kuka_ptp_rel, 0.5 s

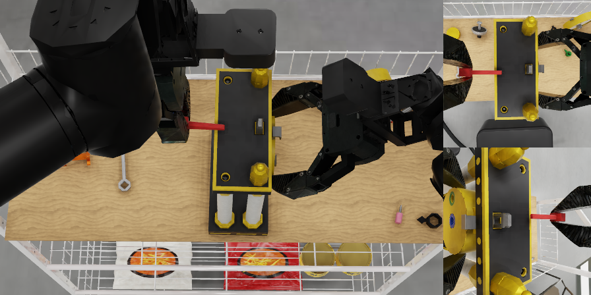R joints -61 -30 67 -67 -31 18 60, 564 -15 157, 2 78 -63, 100 -3 0, 82. L joints -102 20 -104 -74 32 48 -72, 562 80 254, -1 -14 -99, -100 3 0, 11. Camera 238 30 1025, 35 0 -94, 1 -100 0

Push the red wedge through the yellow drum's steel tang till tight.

R: GRIP(40.5)
L: PTP_REL {A1 2.42, A2 -2.73, A3 2.86, A4 1.62, A5 -2.70, A6 2.29, A7 -0.35}
L: GRIP(4.7)
